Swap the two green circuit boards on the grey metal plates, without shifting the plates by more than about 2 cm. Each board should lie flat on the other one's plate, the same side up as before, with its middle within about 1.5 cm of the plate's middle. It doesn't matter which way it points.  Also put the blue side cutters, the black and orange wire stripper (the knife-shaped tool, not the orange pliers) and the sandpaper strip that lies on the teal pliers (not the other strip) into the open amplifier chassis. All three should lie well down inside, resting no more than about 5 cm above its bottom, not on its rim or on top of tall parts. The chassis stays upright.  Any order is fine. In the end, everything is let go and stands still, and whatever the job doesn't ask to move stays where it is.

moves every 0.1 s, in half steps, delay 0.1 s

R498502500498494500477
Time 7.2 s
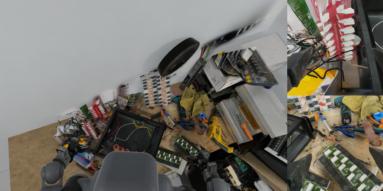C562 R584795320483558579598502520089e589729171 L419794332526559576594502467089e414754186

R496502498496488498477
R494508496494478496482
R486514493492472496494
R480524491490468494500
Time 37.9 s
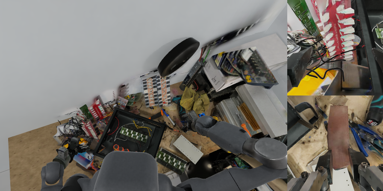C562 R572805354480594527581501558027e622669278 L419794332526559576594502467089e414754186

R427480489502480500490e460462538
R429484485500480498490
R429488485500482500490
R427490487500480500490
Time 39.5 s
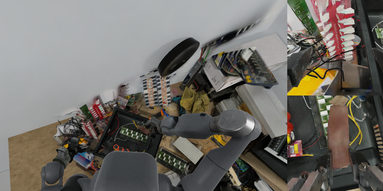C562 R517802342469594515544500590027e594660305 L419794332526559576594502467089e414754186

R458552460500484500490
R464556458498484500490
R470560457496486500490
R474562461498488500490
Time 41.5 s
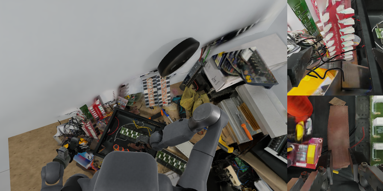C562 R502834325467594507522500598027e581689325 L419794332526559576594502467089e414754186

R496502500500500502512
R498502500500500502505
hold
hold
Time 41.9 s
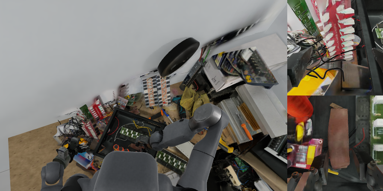C562 R502834325466594507521500598039e582689325 L419794332526559576594502467089e414754186

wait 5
R506480502
R512458503
R503446528502504508527
R494446546505508514527
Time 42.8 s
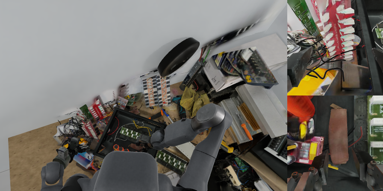C562 R503831325466594507521501598039e584687323 L419794332526559576594502467089e414754186

R485460563507510518521
R479472565507508518507
R486484547505506512500
R488490537504506510500e520516493
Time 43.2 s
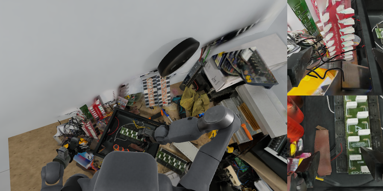C562 R500823336455589512527501596066e591684319 L419794332526559576594502467089e414754186

R483492531502504510500e518518495
R485492531502504508500
R487492527502504506500
R489494521502504506500
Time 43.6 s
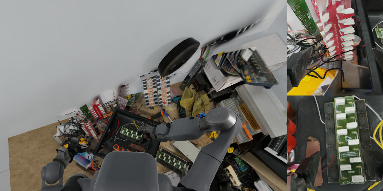C562 R498821342451586515530500596066e593686318 L419794332526559576594502467089e414754186

R493496514
R495496512502502504500
R493496512502502506500
R495498512502502506500
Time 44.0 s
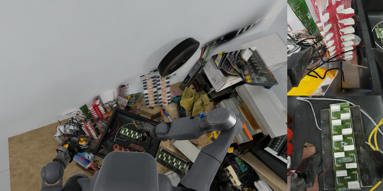C562 R497821344448584517531500595066e594687318 L419794332526559576594502467089e414754186

R495498512502502506500
R495496512
R496498508
R496496504
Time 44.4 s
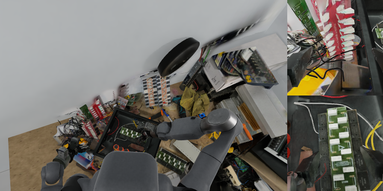C562 R496820346446582518532500595066e595689318 L419794332526559576594502467089e414754186

R496498500
R496498500
hold
hold
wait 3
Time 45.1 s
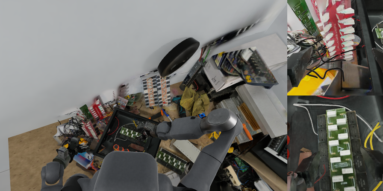C562 R496820347446582519532500595066e595689318 L419794332526559576594502467089e414754186

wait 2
R490514502
R480528507
R470542509
R469548512
R472542509
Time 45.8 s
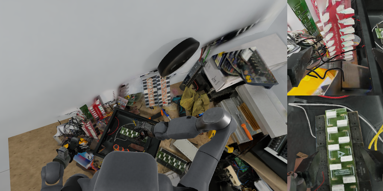C562 R492826348446582519532500595066e591693321 L419794332526559576594502467089e414754186

R478534507
R486520505
R492512502
R496504502500500502460
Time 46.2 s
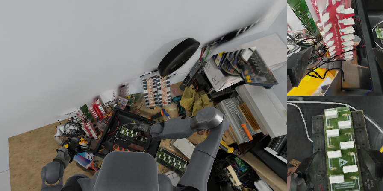C562 R488831349446582518532500595066e586698324 L419794332526559576594502467089e414754186

R498500502500500502460
R500500502500500500460
R502500500500500500460
R502500500500500500460
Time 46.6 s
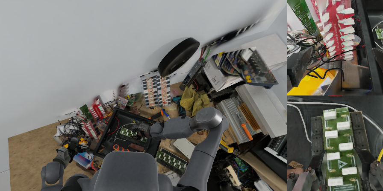C562 R487832350445582518532500595043e586699324 L419794332526559576594502467089e414754186

R502500500500500500460
R502486500
R502474500
R500454502
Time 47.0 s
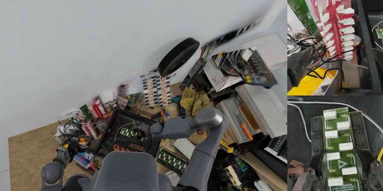C562 R488831349446582518532501595043e587698324 L419794332526559576594502467089e414754186

R496442506
R494446508e521474485
R494458506e519482487
R496476504
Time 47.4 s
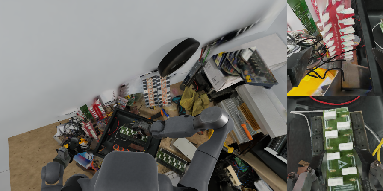C562 R488823349446582518532501595043e589693322 L419794332526559576594502467089e414754186

R496486504
R498492504
R498494504
R496494504
R496494504
R498494504
R498494504
R496494504
R496494504
R498494504
R498494504
R496494504
R496494504
R498494504
R498494504
R496494504
R496494504
R498494504
R498494504
R498494504
R496494504
R496494504
R498494504
R498494504
R502474506500502500490
R506454506500504500490
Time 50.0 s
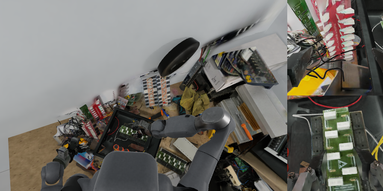C562 R488821349446582518532501595043e591691321 L419794332526559576594502467088e414754186

R514432509502506502490
R520422509502506502490
R530426507502506502490
R536430506504506502490
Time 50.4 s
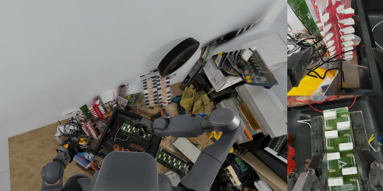C562 R492809350447582520536501593043e597684316 L419794332526559576594502467088e414754186

R548442500502508500490
R556450493500510500490
R562462489500508502490e563488435
R566470489502508502490e565498431
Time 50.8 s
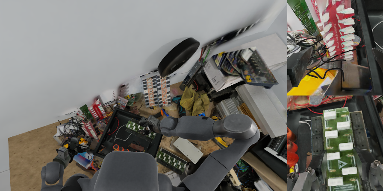C562 R502799349448582523541501591043e606678305 L419794332526559576594502467088e414754186

R567482487502510500490
R565486485500508500490
R567492483500508500490
R571494485500508500490
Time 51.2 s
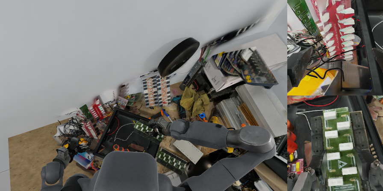C562 R515796346449582526545500589043e617678292 L419794332526559576594502467088e414754186

R569496481500508502490
R569496485500510502490e550524411
R569496483500510500490
R567494485502508502490
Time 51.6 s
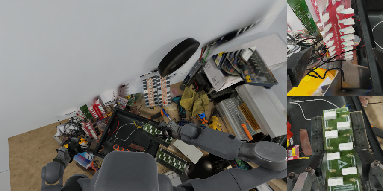C562 R528796342450582528549500587043e626680278 L419794332526559576594502467088e414754186

R565494485502508502490
R567496485500510502490
R565494485500510502490
R566494489502510502490
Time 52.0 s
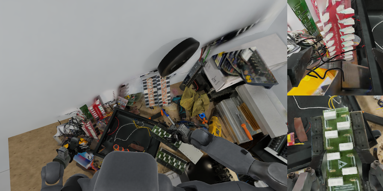C562 R543797338453583530554500584043e633692255 L419794332526559576594502467088e414754186

R562496491502510504490e492732332
R550496498504512508490
R556500501504514508490
R566514489502510502490e483514435
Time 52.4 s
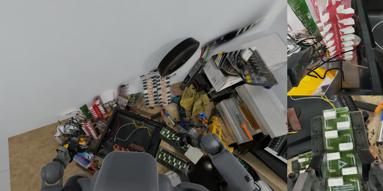C562 R556797334454582533558500582043e633721229 L419794332526559576594502467088e414754186

R565528485500510502490e487496447
R563538481500510500490
R557548481498510500490
R549552484498508502490e493492476
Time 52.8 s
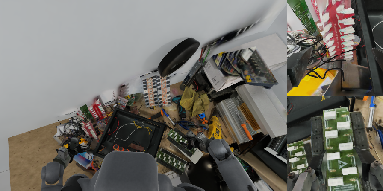C562 R568803332455582536563499578043e630723219 L419794332526559576594502467088e414754186

R545556488498506500490e499484488
R545562486498508498490
R539562486498506500490
R533558484498506502490
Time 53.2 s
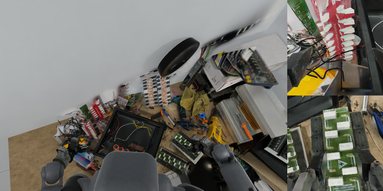C562 R577813330457582538566500575043e629723216 L419794332526559576594502467088e414754186

R524540491e504488504
R514534493e507486512
R510532496500500498490
R510534494
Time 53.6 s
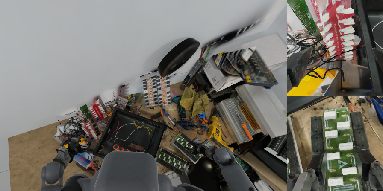C562 R581822328458582539568500573043e629722216 L419794332526559576594502467088e414754186

R506524498
R504518500500502500490
R502514502
R500512504
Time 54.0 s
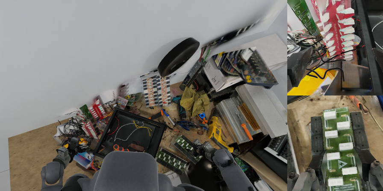C562 R583827327458582539569500573043e630722218 L419794332526559576594502467088e414754186

R500510504
R500510502
R500512502
R500506504
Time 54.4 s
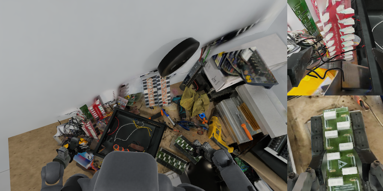C562 R583829327458582539569500572043e630722219 L419794332526559576594502467088e414754186

R500500504500500500516
R500500504500500500516
R500500504502500500515
R500500500500500500506
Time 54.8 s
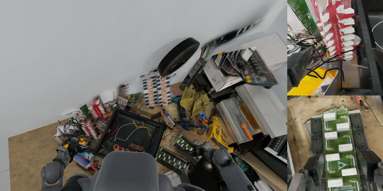C562 R583830328458582539569500573055e631722220 L419794332526559576594502467088e414754186

hold
hold
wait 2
R510484494
R517466489500498500500
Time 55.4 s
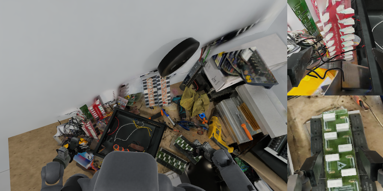C562 R583829328458582539569501573058e631721220 L419794332526559576594502467088e414754186

R525454513500492494513
R524452533496486490513
R517460561497482488510
R514472573497482488500
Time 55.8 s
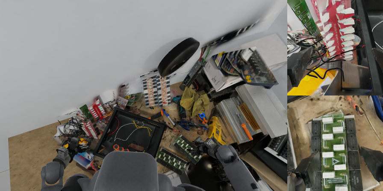C562 R586822328458584535565501576067e631718221 L419794332526559576594502467088e414754186

R510486574495480486500
R510494574497480486500
R509504568495480484500
R505512562493482484500
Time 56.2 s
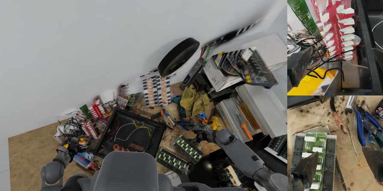C562 R586817346460587528554497584070e635697252 L419794332526559576594502467088e414754186

R499512564495484486500
R499510562497486488500
R500508542500490492500
R500506536500492494500
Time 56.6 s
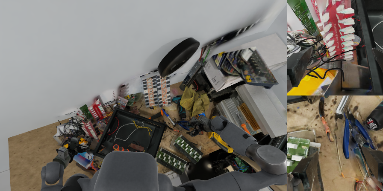C562 R586819358465591522544496590070e629687275 L419794332526559576594502467088e414754186

R500506532498492494500
R498502534500492494500
R499502526500494496500
R501504518500496498500
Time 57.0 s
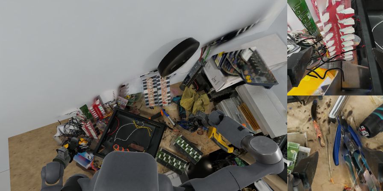C562 R585819364467592519539495592070e625686283 L419794332526559576594502467088e414754186

R501502516500496498500
R501502514500496496500
R499502516500494496500
R501502514500494496500
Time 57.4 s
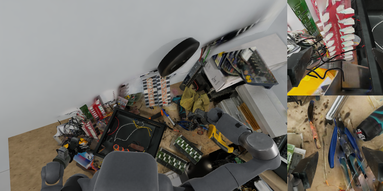C562 R585820366468593518536495593070e623686287 L419794332526559576594502467088e414754186

R501502514500494496500
R500500510
R500500506
hold
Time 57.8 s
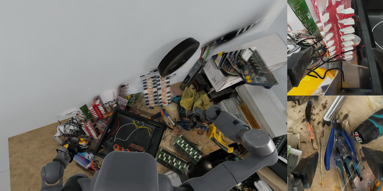C562 R584820368469594517533494594070e621686290 L419794332526559576594502467088e414754186

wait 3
R500516502500500500507
R498532504500500500507
R498548502498500500505
R496554504
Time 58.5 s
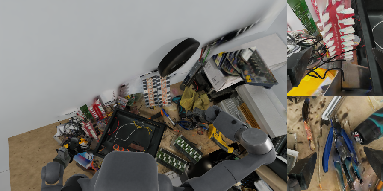C562 R584824369469594517533494594076e620688292 L419794332526559576594502467088e414754186

R496548502
R496538500
R498524500
R498514502
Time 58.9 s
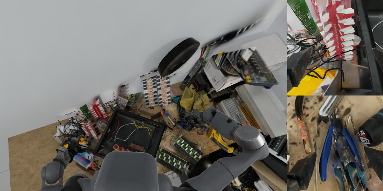C562 R584832370469594516533495594076e618692297 L419794332526559576594502467088e414754186

R500504502500502500460
R500500502500502500460
R500500500500500500460
R500500500500500500460
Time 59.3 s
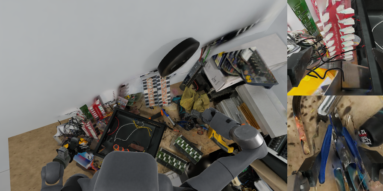C562 R584833370469594516533495594060e618693298 L419794332526559576594502467088e414754186

R500500500500500500460
R500500500500500500460
R500486500
R500472500
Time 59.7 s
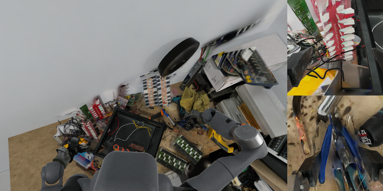C562 R584833370469594516533495594060e618693298 L419794332526559576594502467088e414754186

R500454502
R500446502
R500452504
R500462504
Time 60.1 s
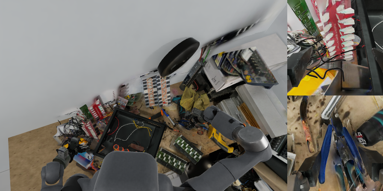C562 R583826370469594516533495594060e620689294 L419794332526559576594502467088e414754186

R500480502
R500492500
hold
hold
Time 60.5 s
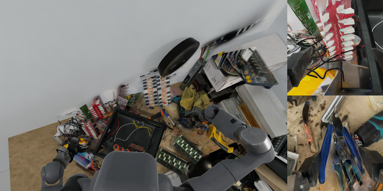C562 R583822370469594516533495594060e620688293 L419794332526559576594502467088e414754186

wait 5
R492482492
R481464485
R467448482
R461440478502498502490
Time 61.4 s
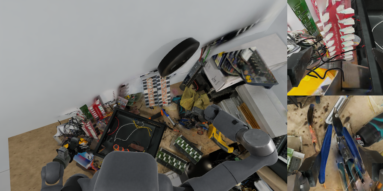C562 R582818368470594516534495594060e622685289 L419794332526559576594502467088e414754186

R457440474
R453442474502496502490
R447448475
R443450475
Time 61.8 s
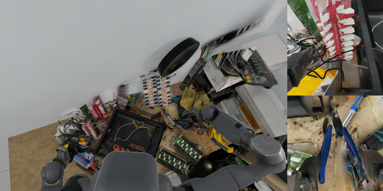C562 R574807363469594516532494594060e624680283 L419794332526559576594502467088e414754186

R439458475500496500490
R433462477
R429470479
R425474480500496502490
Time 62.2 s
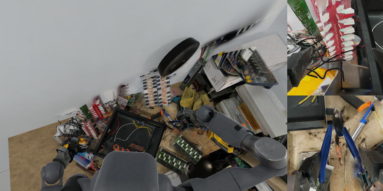C562 R563800358470594516532494595060e624677280 L419794332526559576594502467088e414754186

R425484480
R425490482502496502490
R423498478500494500490e470476538
R421502478e462470546
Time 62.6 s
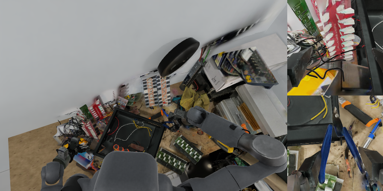C562 R549797355469593517531493595060e622675283 L419794332526559576594502467088e414754186

R425502480
R427504480500496500490
R425506478
R423506478498496500490e446474551
